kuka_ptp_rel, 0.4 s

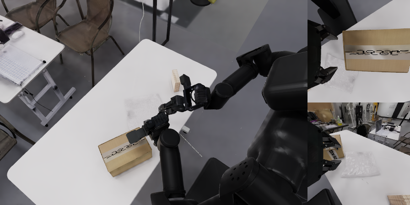R joints -41 -38 80 -118 -127 -36 -47, 430 1 179, 57 41 -72, -48 -54 -69, 45. L joints -22 27 -47 -104 117 -24 86, 422 115 110, 20 -9 -98, 90 -39 22, 89. Camera 146 447 1088, 33 -42 -85, -79 -62 0

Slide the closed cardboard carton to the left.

R: PTP_REL {A1 -5.76, A2 -4.35, A3 -0.27, A4 6.40, A5 4.01, A6 7.91, A7 -17.44}
R: GRIP(59.2)
L: PTP_REL {A1 -0.64, A2 2.12, A3 -0.95, A4 7.76, A5 5.01, A6 3.67, A7 -8.99}
L: GRIP(89.9)
